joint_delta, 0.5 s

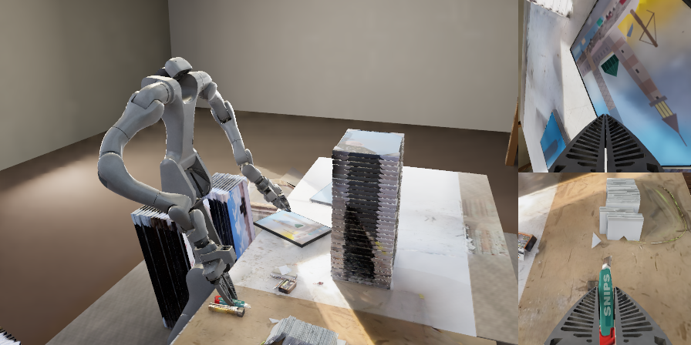R joints -107 -57 -12 -104 67 -38 -19, 387 -372 81, 44 2 -90, 5 -100 0, 25. L joints 104 64 39 -104 -11 44 23, 346 487 67, 58 34 -74, -64 -38 -67, 0. Camera 967 -1663 1095, -32 88 -34, 94 35 0

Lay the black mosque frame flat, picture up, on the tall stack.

R460490546628497557588494 L501498499499502503507500
